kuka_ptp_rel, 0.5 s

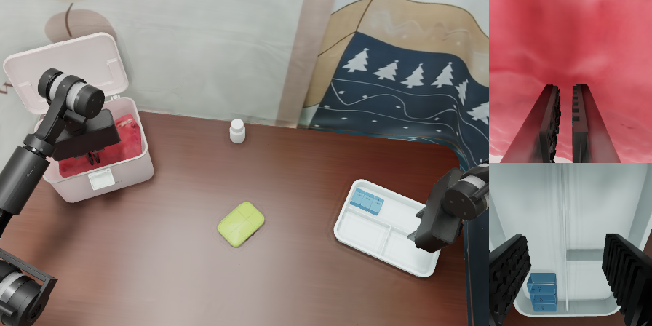R joints 9 96 -79 -91 -36 -5 -28, 463 -355 74, 4 12 -99, -94 34 0, 46. L joints -112 -94 110 -80 -4 102 -47, 564 356 30, 0 0 -100, 45 -90 0, 7. Camera 70 -43 1045, 46 5 -89, 11 -99 0

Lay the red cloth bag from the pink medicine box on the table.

R: GRIP(45.1)
L: PTP_REL {A1 -0.95, A2 -0.17, A3 -0.16, A4 -2.61, A5 -0.24, A6 3.61, A7 -0.18}
L: GRIP(0.0)
